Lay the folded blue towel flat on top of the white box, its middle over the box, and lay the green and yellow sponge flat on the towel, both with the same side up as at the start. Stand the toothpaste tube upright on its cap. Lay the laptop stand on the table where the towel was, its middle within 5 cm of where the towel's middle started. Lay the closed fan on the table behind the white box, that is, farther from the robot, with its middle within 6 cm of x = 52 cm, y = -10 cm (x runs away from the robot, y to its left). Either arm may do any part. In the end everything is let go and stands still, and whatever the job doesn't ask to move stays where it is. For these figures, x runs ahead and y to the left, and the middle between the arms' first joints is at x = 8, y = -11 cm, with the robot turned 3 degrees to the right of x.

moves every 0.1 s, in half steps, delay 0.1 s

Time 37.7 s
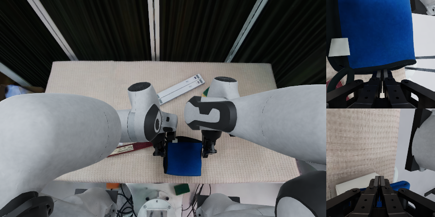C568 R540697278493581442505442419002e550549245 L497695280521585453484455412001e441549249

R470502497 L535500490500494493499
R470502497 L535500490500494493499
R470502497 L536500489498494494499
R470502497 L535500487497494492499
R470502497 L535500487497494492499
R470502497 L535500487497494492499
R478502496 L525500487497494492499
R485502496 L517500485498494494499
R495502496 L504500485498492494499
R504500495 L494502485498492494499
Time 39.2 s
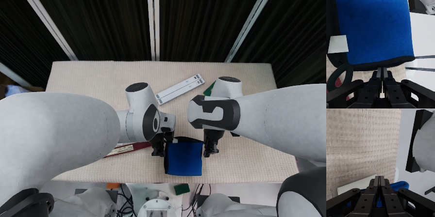C568 R542696278490581442504442419002e551548243 L496695280523584452483455413001e440549246

R539400536508488504499 L444380498506494501499
R546400580517478510499 L413378523515494507534
R552408613522472516499 L385384546521492512534
R555434638524468520524 L366426560522492514540
R558458648522466521524 L358468566519490513540
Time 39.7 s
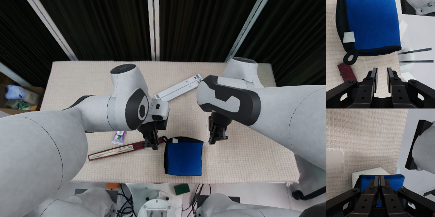C568 R546682292487585449516451414002e552547238 L488676288522588458483461410021e434546231

R558482653520464520540 L378508549510492510540
R556502657517464520536 L402534531500494507540
R553514662515466521540 L437536508498496504534
R547520668516466523536 L465532496497498502522
R542540667519468526537 L481526487496500501510
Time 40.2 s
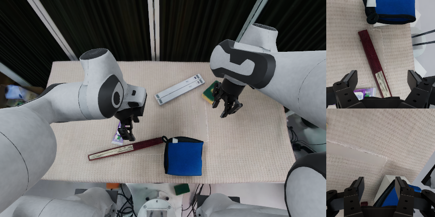C568 R555677325482591462544473414059e555551251 L470674300519592465488467406085e432546227

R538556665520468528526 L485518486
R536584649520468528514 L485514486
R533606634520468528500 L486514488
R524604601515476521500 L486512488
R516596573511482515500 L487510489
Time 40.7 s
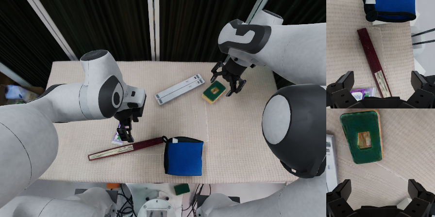C568 R562691352472592472564496423085e559562272 L469675298519591464488466407085e432546228

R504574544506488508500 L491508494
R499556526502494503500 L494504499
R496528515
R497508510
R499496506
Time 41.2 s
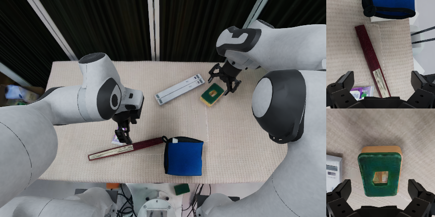C568 R562702357469591472567500426085e562571282 L468677298519591464488465407085e432546228

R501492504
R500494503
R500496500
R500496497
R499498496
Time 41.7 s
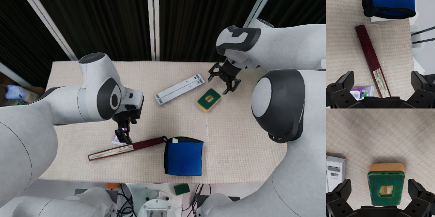C568 R562702358469591472567500426085e561571281 L468677298519591464488466407085e432546228

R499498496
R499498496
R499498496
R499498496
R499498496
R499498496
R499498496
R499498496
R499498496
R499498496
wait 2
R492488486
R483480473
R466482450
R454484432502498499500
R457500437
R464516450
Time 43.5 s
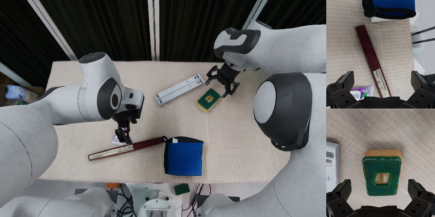C568 R557699349470591470569499428085e560567278 L468677298519591464488466407085e432546228

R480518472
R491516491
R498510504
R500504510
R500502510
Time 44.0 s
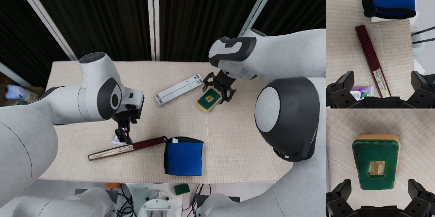C568 R555701345470591472569500427085e559564275 L468677298519591464488466407085e432546228

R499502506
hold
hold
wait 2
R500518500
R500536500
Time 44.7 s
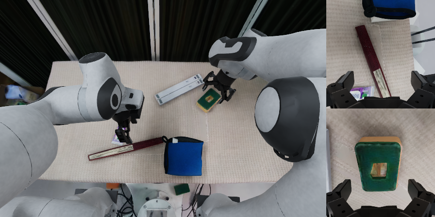C568 R555702346470591473568500427085e559565275 L468677298519591464488466407085e432546228

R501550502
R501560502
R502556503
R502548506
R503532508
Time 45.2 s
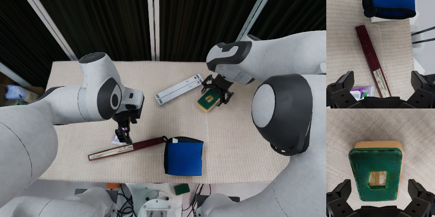C568 R554709345471592473567500426085e559567278 L468677298519591464488466407085e432546228

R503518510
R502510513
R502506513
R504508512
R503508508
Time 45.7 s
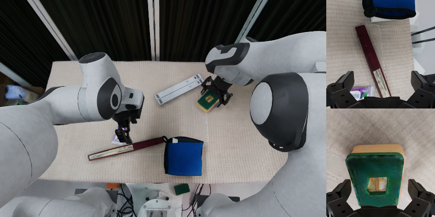C568 R555710345471592473567500426085e559568279 L468677298519591464488466407085e432546228

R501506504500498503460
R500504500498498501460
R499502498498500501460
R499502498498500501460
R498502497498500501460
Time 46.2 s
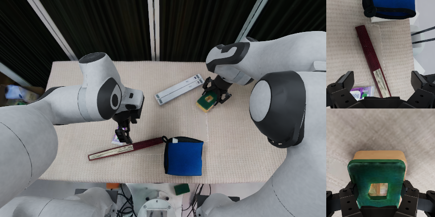C568 R555712347470592473568501427057e560570281 L468677298519591464488466407085e432546228

R496502495498500501460
R496500495498500501460
R496500495
R496500495
R496500495
R499500496
R499500496
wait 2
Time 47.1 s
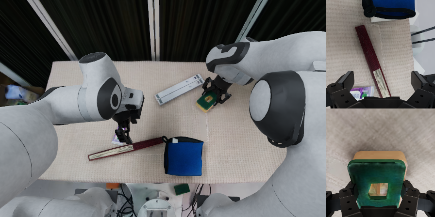C568 R555712346469591473568501427057e560569280 L468677298519591464488466407085e432546228

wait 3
R502476499
R500454497
R497424490499492498490
R492398481500484497490
R484366460502466496490
R479348436504450495490
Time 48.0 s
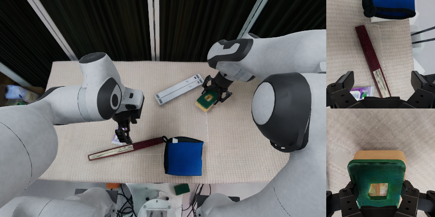C568 R553703345468590469572502430057e559565275 L468677298519591464488466407085e432546228

R466348406504438492490
R458358380506430491490
R447394355505428489490
R443426339505428489490
R442460327505428489490
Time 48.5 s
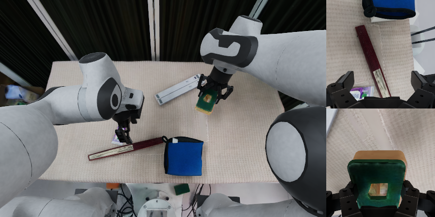C568 R542680329481590460594504465057e553554257 L468677298519591464488466407085e432546228

R445482325507430490490
R448492325507432490490
R450496331510432490490
R452510342513432491490
R454524348514430492490
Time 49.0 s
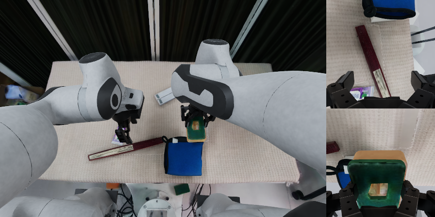C568 R528678301497589454600504503057e548548238 L468677298519591464488466407085e432546228

R466536371515438494490
R475544394514446495490
R491544433512464496490
R501542464510480497490
R509534489512490499490
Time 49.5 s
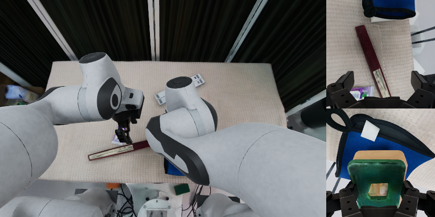C568 R519686278514590458593502537057e545546226 L468677298519591464488466407085e432546228

R513530501509494499490
R510526503507496500490
R508526504506496498490
R508524504506496498490
R510522503505498496490
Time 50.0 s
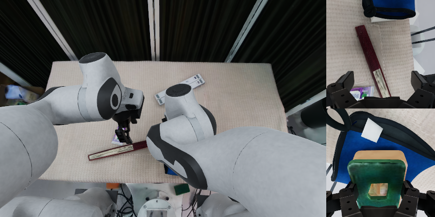C568 R519690277514591460593502538057e545546227 L468677298519591464488466407085e432546228

R510516503505498496490
R511512505506496495490
R511510505508496497490
R510508507508496497490
R511508505508496497490
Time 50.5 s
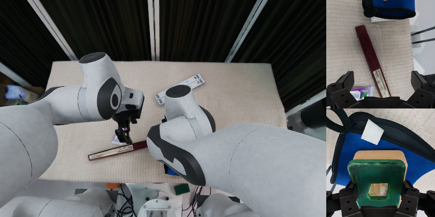C568 R519691278513591460593503538057e545547229 L468677298519591464488466407085e432546228

R512506503505496496490
R510504500
R506502501
hold
hold
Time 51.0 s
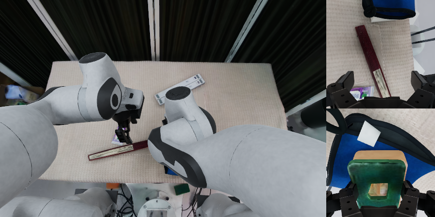C568 R520692278515591462592501540057e545547229 L468677298519591464488466407085e432546228

hold
hold
R500498500502502499528
R500498500502502499528
R500498500502502499528
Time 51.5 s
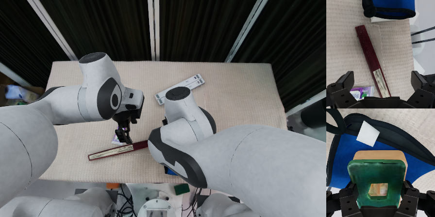C568 R520692278516591462592500539062e545547229 L468677298519591464488466407085e432546228

R500498500500500500523
R500472500500500500511
R498444501
R499422523500510500500
R498406548503522500500
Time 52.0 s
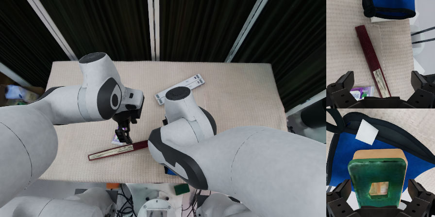C568 R521689278516591462592500538085e545546228 L468677298519591464488466407085e432546228

R497426598504544502500
R497452636503562500500
R499480663500576503500
R499500676495582504500
R495516684491584504500
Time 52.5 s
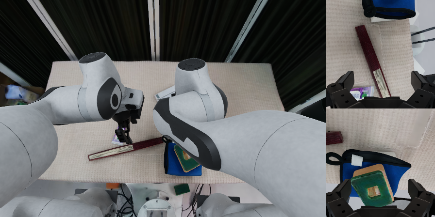C568 R522679301504594467600497503085e547547231 L468677298519591464488466407085e432546228

R487524687490584507500
R479526690491586509500
R475524691494586509500
R475538688497586510500
R478550684500588510500
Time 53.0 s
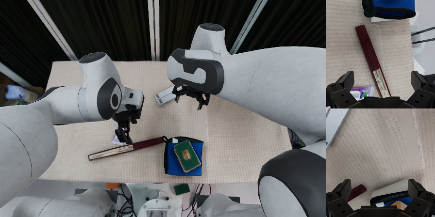C568 R523682330488594469589496455085e548552254 L468677298519591464488466407085e432546228

R479578668500586510500
R482600653500584510500
R483602621500568510500
R485594592499554508500
R485576561497534510500
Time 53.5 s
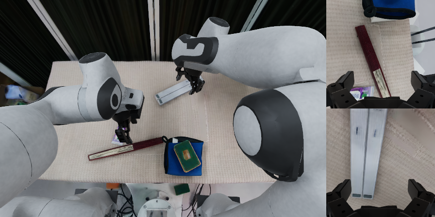C568 R523699358475595483554499416085e548564275 L468677298519591464488466407085e432546228

R483558542498520511500
R484530529500510510500
R485512523500508510500
R485498521500506510500
R484494519500506510500
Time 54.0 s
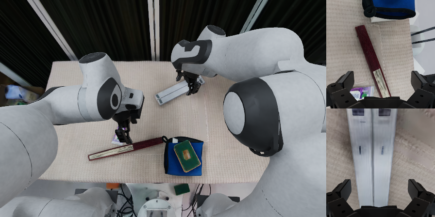C568 R523707361474595484549498413085e548570282 L468677298519591464488466407085e432546228

R486494518500506510500
R486496515500506510500
R488498511499502508500
R492500506497500507500
R494502502499498506500
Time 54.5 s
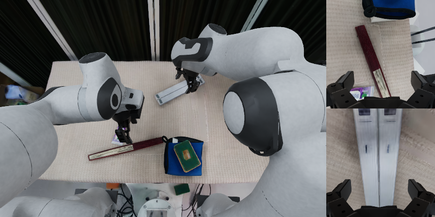C568 R521705363471595485546500411085e548571282 L468677298519591464488466407085e432546228

hold
hold
hold
hold
hold
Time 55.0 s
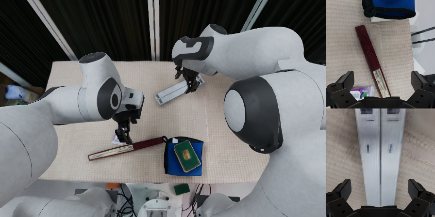C568 R521706363469594484546500411085e549571283 L468677298519591464488466407085e432546228

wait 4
R502510499
R502520499
R502530499
R503540500
R504538502
R504534505
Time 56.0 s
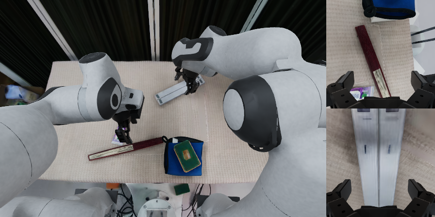C568 R521709362469594483547500412085e549572284 L468677298519591464488466407085e432546228

R501524509
R501516512
R501510512
R501508512
R501508512
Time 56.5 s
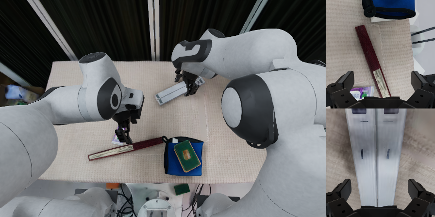C568 R521711362469594483547499412085e549574285 L468677298519591464488466407085e432546228

R501508509
R500508507502502499460
R501506504500502500460
R500506503500502500460
R500506503500502500460
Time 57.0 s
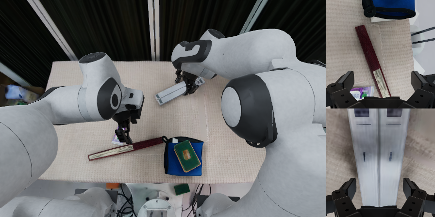C568 R521712363469594484546500411058e549574285 L468677298519591464488466407085e432546228

R498506501500500500460
R500506500500500500460
R500506500500500500460
R500506500
R500506500
R500506500
R500506500
R500506500
R500482500
R500458500
R500426500
R499394498
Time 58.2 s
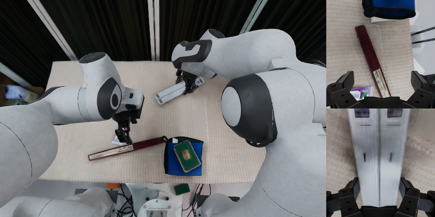C568 R521712364469594485546501411058e549574285 L468677298519591464488466407085e432546228

R507354485
R514324472
R547346432498492497490
R575382392496484495490
R601428356497478492490
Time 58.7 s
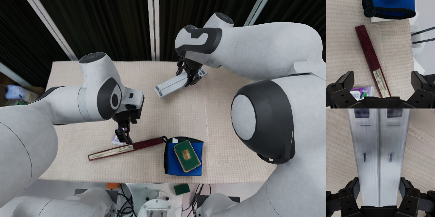C568 R523691363467593485549504413058e551565275 L468677298519591464488466407085e432546228

R615462335496472491490
R619474330496472491490
R616474332497470492490
R610470339498470494490
R608466343500470493490
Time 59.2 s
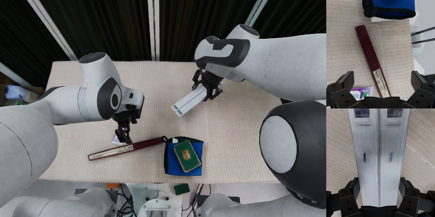C568 R542691339470593479563502422058e555555261 L468677298519591464488466407085e432546228

R607464344500472493490
R604464343500472493490
R601464343501472494490
R601464343501470494490
R600468344501470494490
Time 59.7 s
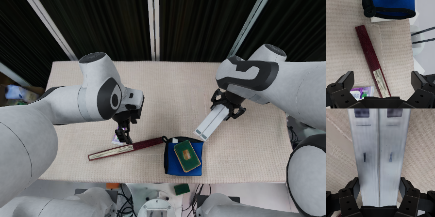C568 R561690316475593474575502434058e557550248 L468677298519591464488466407085e432546228

R598470345499470496490
R579510367500476497490
R561548387500482497490
R535576423499488496490
R516592451499490496490
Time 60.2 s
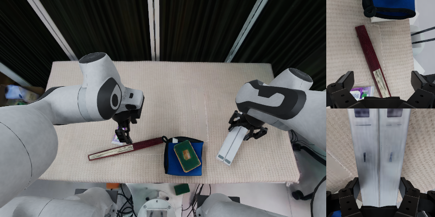C568 R576695296479594473583503444058e559548241 L468677298519591464488466407085e432546228

R506582471496492495490
R503566483495494496490
R499544491
R496526498
R497512502
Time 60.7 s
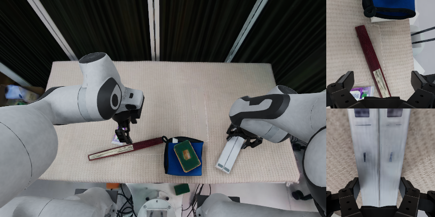C568 R578709292481594471584500446058e562552251 L468677298519591464488466407085e432546228

R495506504
R494504502
R493504500
R492504499
R492502499
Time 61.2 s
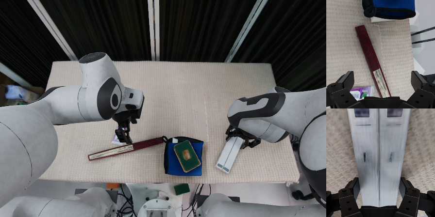C568 R578712292482594471585500447058e563553255 L468676298519591464488466407085e432546228

R492502499
R492504499
R492504499
R492504499
R492504499
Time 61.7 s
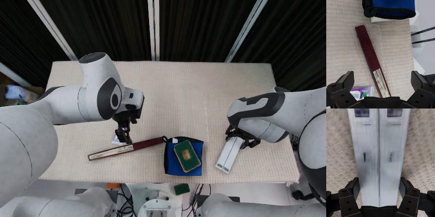C568 R578712292482594471585500447058e563553255 L468676298519591464488466407085e432546228

R492504499
R492504499
R492504499
R492504499
R493504497
R493504497500500500527 L493518490508494519493
R493504497500500500527 L484538482514490537493
R493502497500500500527 L469568468526486563482
R493502497500500500523 L456592456534486584488
R496478495498500501510 L454608454538484593487
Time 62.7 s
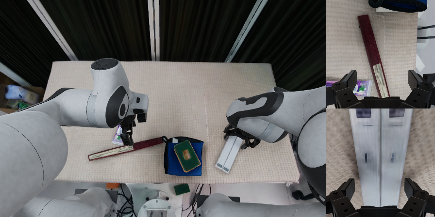C568 R577713293482594471585500447085e563553255 L466683295498596471504471404066e435547229

R499452496 L456614463541484594500
R502420496 L470608479533486577500
R504388495 L486606491526488560500e520522702
R506356495 L505588494512492533500e508520685
R509336491 L522568496501494512500e499520649
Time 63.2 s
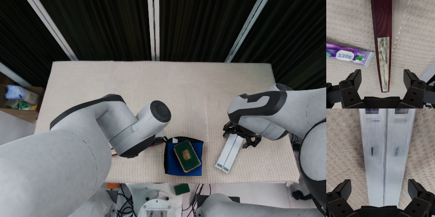C568 R576704294479593471585503447085e561551248 L457697290451587492521502402063e441548236

R509350486501500494500 L524544500493496500500
R512374482501502492500 L517524507
R514418475499502491500 L510512510
R516454471496502491500 L506508508
R517478468494502492500 L506508505500506500500
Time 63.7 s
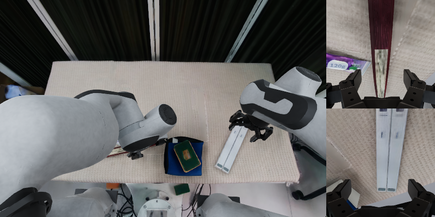C568 R575685296478594474585505448085e556546230 L459701290451586488524500403063e441549250

R517488468494502492500 L507508500
R517490468494502492500 L506508498
R518488470494502492500 L506508498
R514488475495502494500 L503506500
R510486483
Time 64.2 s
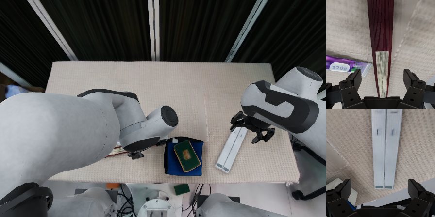C568 R576685293480594471585502447085e556546228 L460702290451586489522500402063e441549251

R506488491
R502492496
R502496499
hold
hold
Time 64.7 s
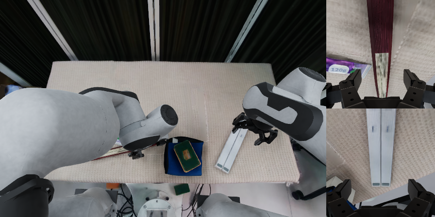C568 R577683292481594472584501446085e555546225 L460702290451586488523499403063e440550253

R501504502
R501504502
R500504503
R500504503
R500504503
R500504503
R500504503
R500504503
R500504503
R501504502
hold
R502502503
R502500503
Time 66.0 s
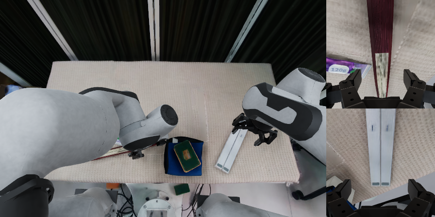C568 R577683292481594471585500447085e555546226 L460702290451586488523499403063e440550253

R502498506
R502498506
R502498506
hold
hold
hold
